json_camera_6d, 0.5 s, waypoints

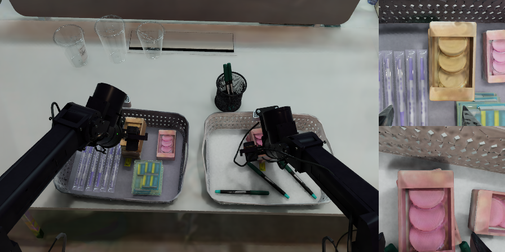R 211 54 896, -1 3 100, 99 -16 2, 72. L -182 33 825, 1 14 99, 100 9 -3, 61. Camera 870, 1 -49 -87
{"right": {"position": [0.211, 0.054, 0.896], "rotation": [-0.164, -0.986, 0.029, 0.986, -0.163, 0.015], "gripper": 0.072}, "left": {"position": [-0.182, 0.033, 0.825], "rotation": [0.094, -0.986, 0.141, 0.996, 0.091, -0.027], "gripper": 0.061}}

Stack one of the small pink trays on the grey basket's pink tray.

{"right": {"position": [0.211, 0.060, 0.909], "rotation": [-0.155, -0.988, 0.027, 0.988, -0.154, 0.017], "gripper": 0.073}, "left": {"position": [-0.258, 0.109, 0.758], "rotation": [0.026, -0.838, -0.546, 0.999, 0.041, -0.015], "gripper": 0.062}}
